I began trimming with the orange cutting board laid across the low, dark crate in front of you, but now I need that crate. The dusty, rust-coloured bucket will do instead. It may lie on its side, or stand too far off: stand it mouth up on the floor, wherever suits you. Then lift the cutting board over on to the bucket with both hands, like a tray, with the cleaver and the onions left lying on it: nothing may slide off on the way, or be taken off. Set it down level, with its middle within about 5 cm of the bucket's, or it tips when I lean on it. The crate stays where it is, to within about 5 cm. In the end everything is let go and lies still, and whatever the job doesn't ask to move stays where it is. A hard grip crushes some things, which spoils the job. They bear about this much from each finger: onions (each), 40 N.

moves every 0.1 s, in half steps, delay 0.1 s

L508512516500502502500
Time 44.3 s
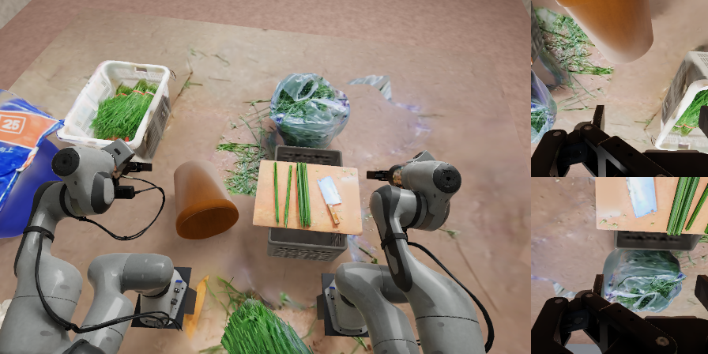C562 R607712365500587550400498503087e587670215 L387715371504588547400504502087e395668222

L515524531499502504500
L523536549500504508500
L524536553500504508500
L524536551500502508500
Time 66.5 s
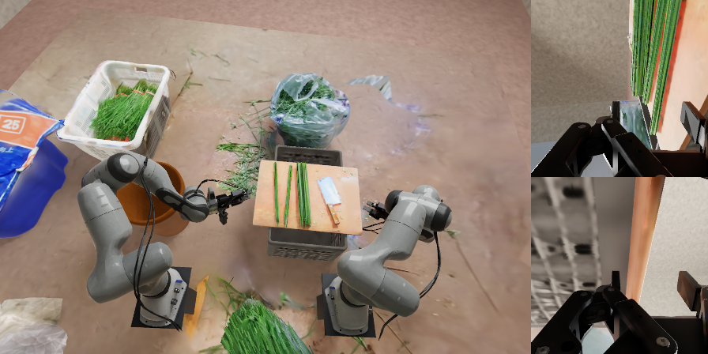C562 R637832388413500549500400501059e642729339 L487817394592509537490600502060e371706357

Re510496492 L507536522500496492500
L505528520500496494500
L504526517500496494500
L505532520500496494500
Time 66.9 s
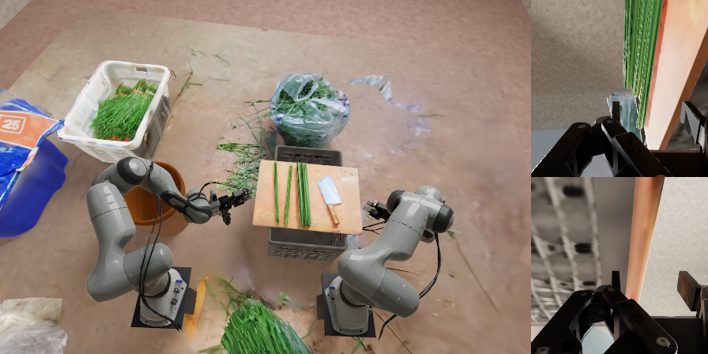C562 R637832388413500549500400501059e643729339 L487823398591505540494600501060e372716359

L507528514500496494500
L505518514
L503514513499498496500
L503514511
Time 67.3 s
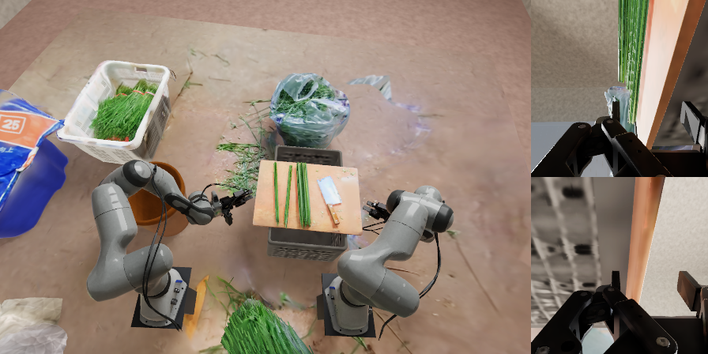C562 R637832388413500549500400501059e642729339 L488829401590503543497600500060e373723360

L504514507501498496500
L502512507
L502510509501498496500
L504510509
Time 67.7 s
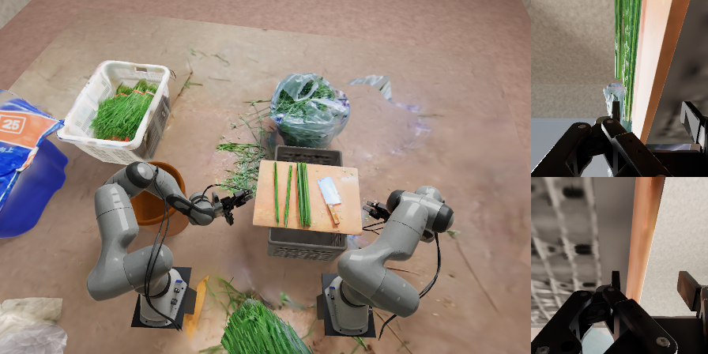C562 R637832388413500549500400501059e642729339 L488832402590501544499600500060e374726360

L503506505
hold
hold
hold
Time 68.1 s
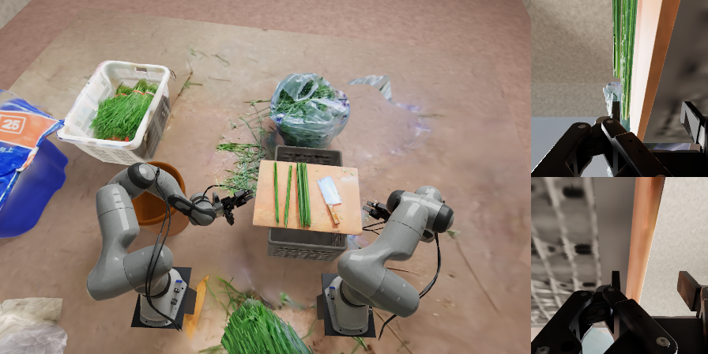C562 R637832388413500549500400501059e643729339 L489833403590501544499600500060e375728360

hold
hold
hold
R485502511500500500492 L517500508500500498492
R468502519500500500492 L533500516500500500492
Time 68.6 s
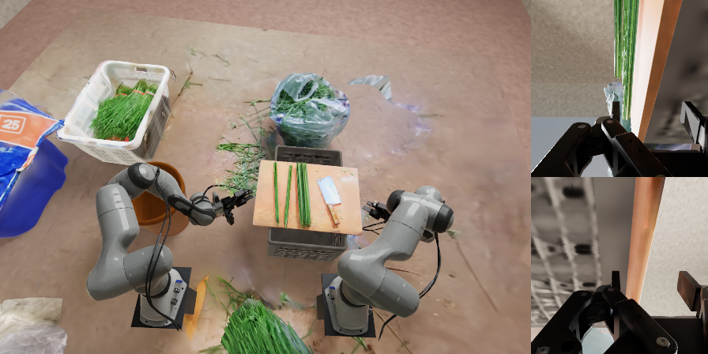C562 R636832389413500549500400500057e642728340 L489832403590500544500600500058e376728360

R450502529500500500482 L551504525500500500482
R445502532500502498489 L555504528498498501488
R452502529500502498483 L547504526498498500483
R459502523500502500492 L538504522500498502492e544502507
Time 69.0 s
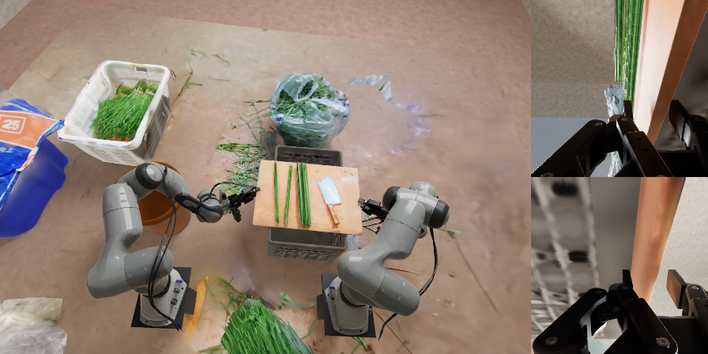C562 R627833394413500548500400500039e638727342 L498833408590500544500600500039e382730362

R483500512500502500461 L519504515500500502461e530496505
R497500503500502500468 L507502504500500500468
R504498499500500500471 L496498501500500500471
R502500499500500500481 L492500500500498500481
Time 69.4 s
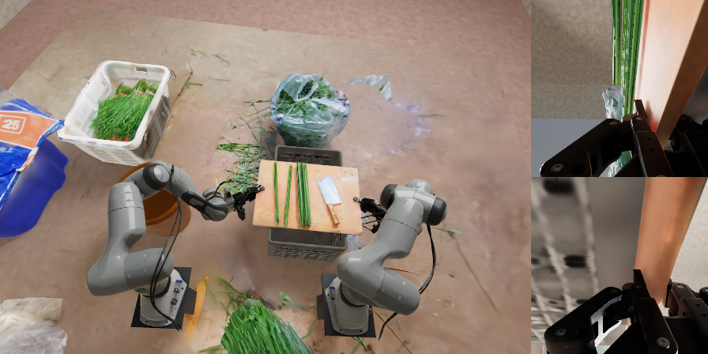C562 R623833396413500549500400500016e636725344 L503833410590500544500600500016e387731363

R500496500500500502486 L496500499500498500486
R500496500500500502486 L496500499500498500486
R500496500500500502486 L496500501500498500486
R500496500 L496500501
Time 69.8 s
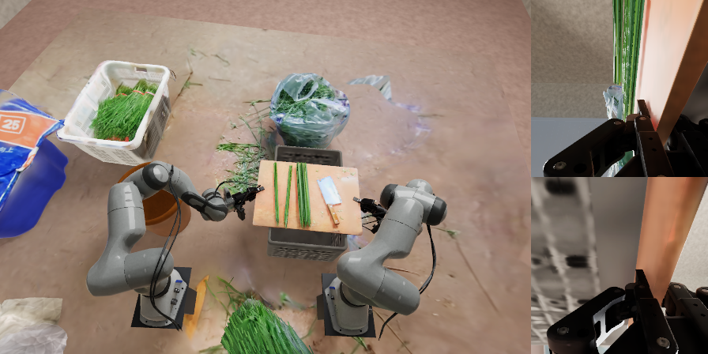C562 R623833396413501549500400501013e636725344 L502833410590500544500600500013e387731363

R502496500
R502496500
R502496500
R502482500 L498486501
R502466500 L498470501
R502438500 L498442501
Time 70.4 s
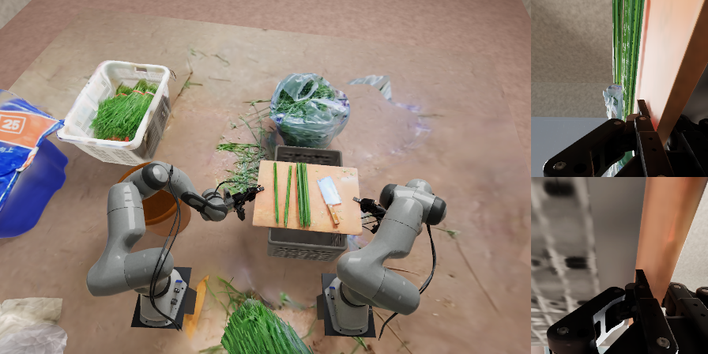C562 R623833396413500549500400501013e636724344 L502833409589501545500600499013e386729362

R504418501 L500414506
R506414501e503418488 L500406506e490418498
R504420499e504424484 L499412504e493422494
R504438499 L500430502
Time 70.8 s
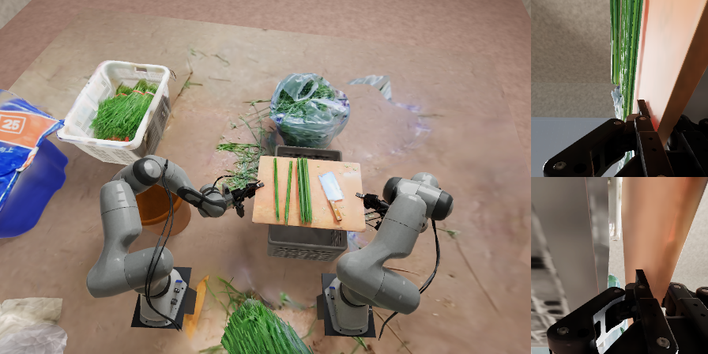C562 R622816396412500548500400501013e634711344 L502818409590501545499600499013e383718362

R504452499 L501444504
R504476501 L499468506
R504490501 L499480506
R506494501 L500484506
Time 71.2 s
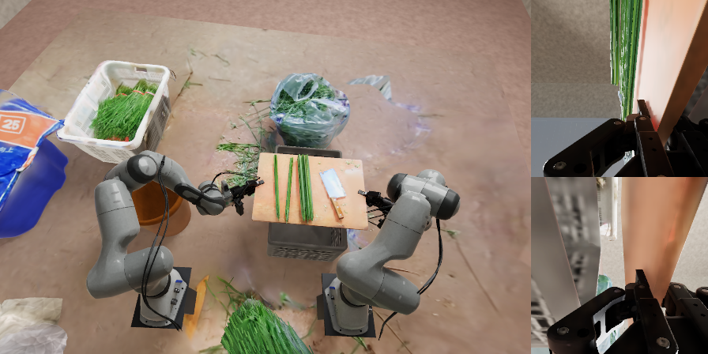C562 R622811396413500548500400501013e634705343 L502813409590501545499600499013e382712361

R506494501 L500484506
R506492501 L502484507
R506492501 L502484507
R506492501 L502484509
R506494501 L500486506
L499490506
L497492503
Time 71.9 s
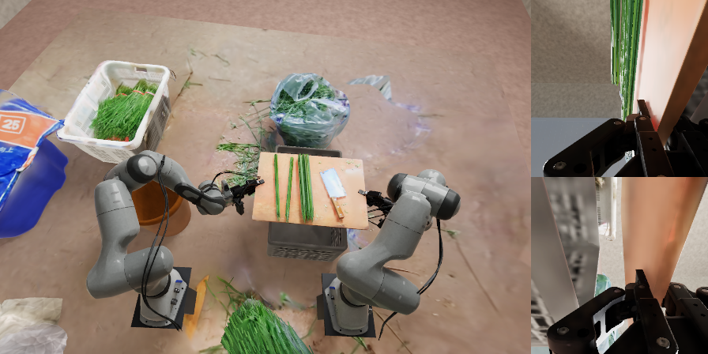C562 R623810396413500549500400501013e634704342 L502812409590501545499600500013e382711361

L497492503
L497492503
L497492503
L499492504
L499492504
L499492504
L497492503
L499492504
L499492504
R491486502 L487478503
R481472501 L477464502
R462448505500498498490 L457440500
R451434504 L445428497500498498490
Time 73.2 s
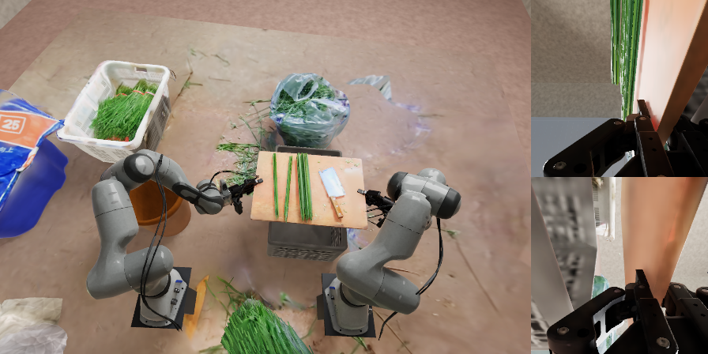C562 R620807396413500548501400501013e632700342 L499808409589501545499600500013e380707360

R445430505 L438422493
R444432501500498498490 L438424491500496498490
R446448503 L440440493
R445462505500498500490 L439454495e480440464
